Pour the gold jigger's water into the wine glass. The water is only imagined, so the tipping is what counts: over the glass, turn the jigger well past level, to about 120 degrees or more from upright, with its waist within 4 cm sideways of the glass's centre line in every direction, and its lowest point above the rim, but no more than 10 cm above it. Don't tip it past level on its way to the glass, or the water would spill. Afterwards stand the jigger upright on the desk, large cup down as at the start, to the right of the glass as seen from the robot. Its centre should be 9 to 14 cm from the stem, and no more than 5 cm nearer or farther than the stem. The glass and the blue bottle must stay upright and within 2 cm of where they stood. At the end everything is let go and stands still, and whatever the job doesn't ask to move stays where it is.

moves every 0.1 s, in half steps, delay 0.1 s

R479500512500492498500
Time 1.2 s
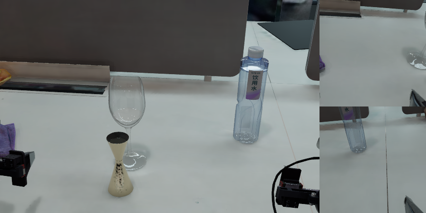C527 R561603388498522597599513499088 L428604406533524591594490468088

R459498525498486496500
R443488531504482496500
R439480533507482495500
R447476530508484497500
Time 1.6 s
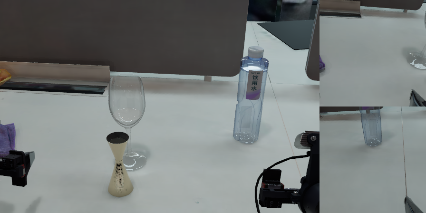C527 R550606392485528595599511512088 L428604406533524591594490468088

R445474529508484497500
R437476528508482497500
R431478526505480495500
R430476522505480495500
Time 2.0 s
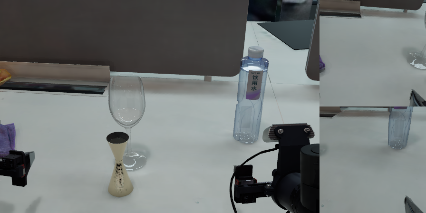C527 R539606396474529592597509524088 L428604406533524591594490468088

R428478519506480497500
R427484515506480497500
R427486513504480498500
R425484509504480498500
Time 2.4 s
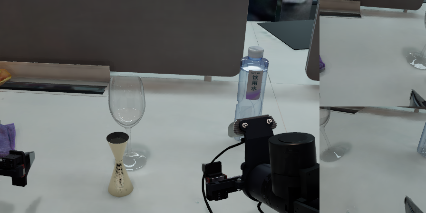C527 R524605398461531587592506539088 L428604406533524591594490468088

R424486507504480498500
R426488505504480496500
R426490503502480496500
R426490501502478496500
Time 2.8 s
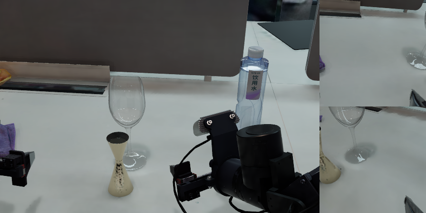C527 R509605398450533580585504552088 L428604406533524591594490468088

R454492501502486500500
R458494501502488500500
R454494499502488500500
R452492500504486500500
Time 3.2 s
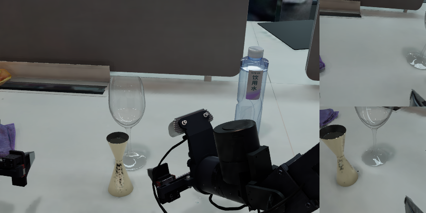C527 R499606398443535574580502560088 L428604406533524591594490468088

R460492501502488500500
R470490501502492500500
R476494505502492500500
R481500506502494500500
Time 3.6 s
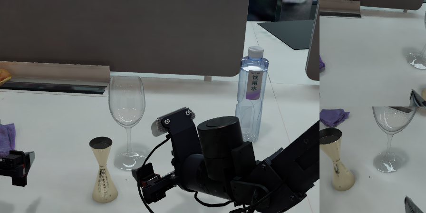C527 R493606398439536571576501565088 L428604406533524591594490468088

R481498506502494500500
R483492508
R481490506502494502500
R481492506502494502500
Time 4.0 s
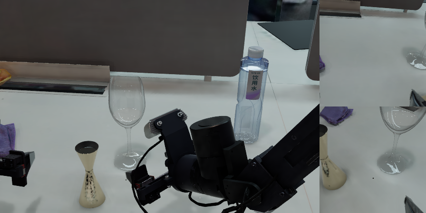C527 R490607398437537568574501567088 L428604406533524591594490468088

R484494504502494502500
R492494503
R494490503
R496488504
